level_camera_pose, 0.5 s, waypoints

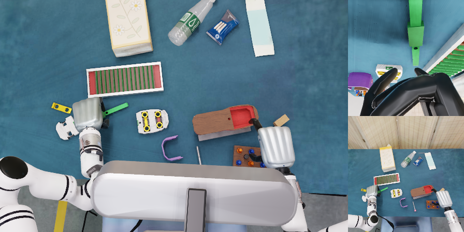R 217 949 115, -58 79 20, -5 -28 96, 84, tips -30 84 132, -40 151 140, -43 79 92, -54 79 74, -68 84 61. L -216 1061 205, 58 79 19, -30 -1 96, 26, tips 30 95 118, 53 120 135, 49 78 87, 63 78 74, 72 83 55. Camera 1117, 0 98 19, 100 0 0
R554737279442579520495472596084t500500500i500500500m500500500r500500500l500500500 L446765301558579519470499596026t500500500i500500500m500500500r500500500l500500500

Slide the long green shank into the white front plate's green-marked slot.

R538743284441578519495473596088t500501499i500499500 L435770301559577525461500592037t501499501
